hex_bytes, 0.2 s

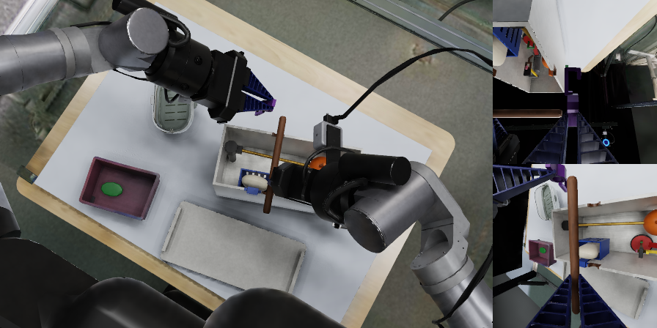R 49 901 149, -49 82 30, 82 55 -15, 11. L 39 901 292, 73 67 -13, 18 0 98, 14. Camera 1125, 0 98 20, 100 0 0

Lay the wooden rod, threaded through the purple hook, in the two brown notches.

800800800800800800FEF7777F88477F47FF7EBFFF
